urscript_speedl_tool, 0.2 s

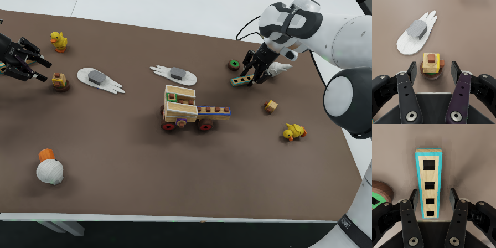R 365 693 674, -24 96 -12, 37 -2 -93, 53. L -346 635 548, 74 67 3, 5 -2 -100, 59. Camera 714, 14 84 53, 99 -16 0

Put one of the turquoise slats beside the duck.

speedl(in_tool([0.000, 0.000, 0.002, 0.00, 0.00, 0.00]), a=5) # right
rq_move(99) # right
speedl(in_tool([0.000, 0.000, 0.000, 0.00, 0.00, 0.00]), a=5) # left
rq_move(82) # left
